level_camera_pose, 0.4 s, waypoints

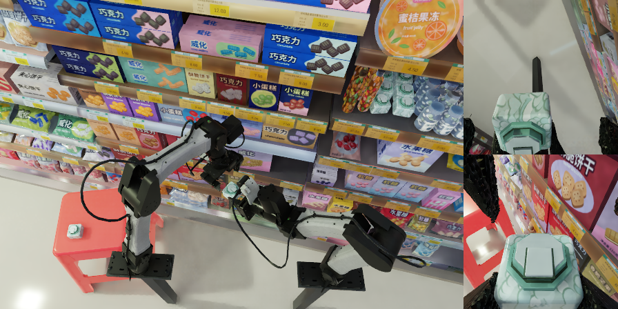R 10 996 481, -69 42 59, 64 -1 77, 52. L -22 964 523, 19 97 -11, 66 -4 75, 90. Camera 1315, 0 84 54, 100 0 0
R503749370431542559564499577052 L494741381519597489566496575090

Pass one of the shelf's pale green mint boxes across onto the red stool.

R500744372429535562566499575011 L494742378518597484566500575089
